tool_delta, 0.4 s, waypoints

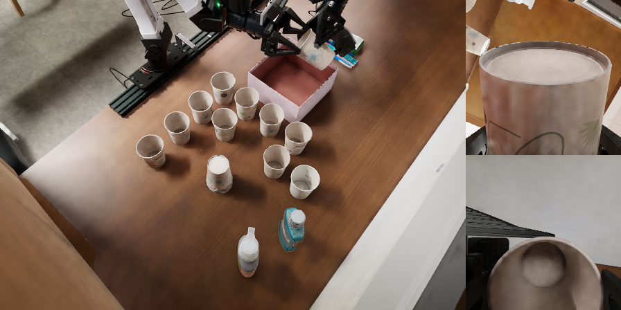R 166 607 625, 89 4 -45, -45 -1 -89, 71. L 191 622 617, -45 2 -89, 40 -89 -23, 66. Camera 871, 0 89 46, 100 0 0

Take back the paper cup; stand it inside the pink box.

R500500500500500500494 L500500500500500500526
